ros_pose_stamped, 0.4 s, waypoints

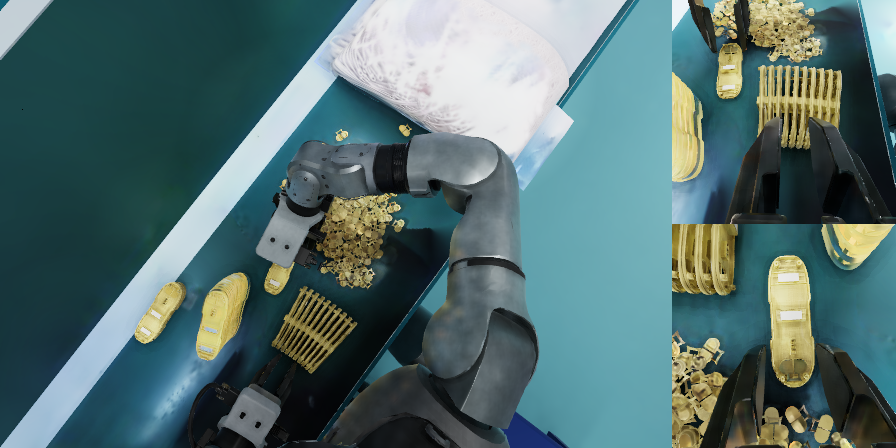R 227 -112 22, -12 53 -84, 98 20 -1, 33. L 125 19 73, 10 -85 -51, -99 -11 0, 17. Camera 136 -108 759, 8 -10 -99, -78 -63 0
right_pose: {position: {x: 0.2268, y: -0.1120, z: 0.0221}, orientation: {x: -0.607, y: -0.743, z: -0.173, w: 0.223}}
right_gripper: {position: 0.0327}
left_pose: {position: {x: 0.1246, y: 0.0186, z: 0.0726}, orientation: {x: 0.650, y: -0.578, z: 0.368, w: 0.329}}
left_gripper: {position: 0.0169}

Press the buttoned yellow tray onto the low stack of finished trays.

right_pose: {position: {x: 0.2253, y: -0.1037, z: 0.0248}, orientation: {x: -0.596, y: -0.734, z: -0.203, w: 0.255}}
right_gripper: {position: 0.0425}
left_pose: {position: {x: 0.1248, y: 0.0185, z: 0.0728}, orientation: {x: 0.650, y: -0.578, z: 0.368, w: 0.329}}
left_gripper: {position: 0.0172}
